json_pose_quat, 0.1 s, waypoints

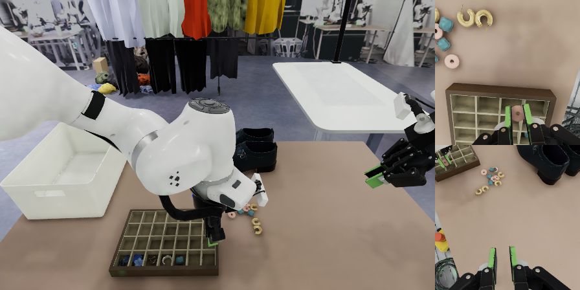R 310 -339 207, 22 53 -82, 92 -38 0, 22. L 265 20 61, -1 1 -100, -97 -25 1, 21. Camera -95 4 577, 82 0 -57, 0 -100 0
{"right": {"position": [0.310, -0.339, 0.207], "rotation": [0.167, -0.793, -0.529, -0.252], "gripper": 0.022}, "left": {"position": [0.265, 0.020, 0.061], "rotation": [0.000, -0.789, 0.614, 0.005], "gripper": 0.021}}

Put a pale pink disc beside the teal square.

{"right": {"position": [0.310, -0.340, 0.207], "rotation": [0.167, -0.794, -0.528, -0.252]}, "left": {"position": [0.233, 0.061, 0.054], "rotation": [-0.003, -0.791, 0.611, 0.004], "gripper": 0.000}}
